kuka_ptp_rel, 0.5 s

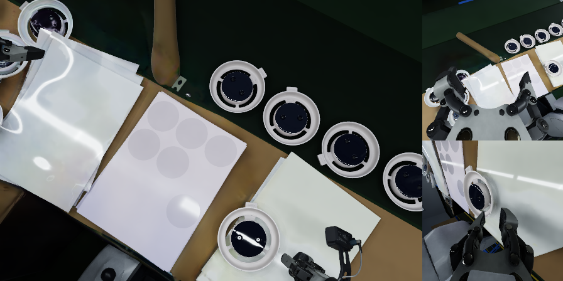R joints -103 -53 86 -107 -19 -3 66, 256 -178 69, 13 67 -74, 14 -75 -65, 31. L joints 101 -54 -144 -121 11 -32 -79, 359 443 398, 77 -32 -56, -38 -93 1, 121. Camera 233 14 954, 19 11 -98, 50 -86 0

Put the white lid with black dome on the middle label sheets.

R: PTP_REL {A1 3.81, A2 -3.67, A3 -5.09, A4 5.36, A5 -3.73, A6 -0.82, A7 -2.48}
R: GRIP(0.0)
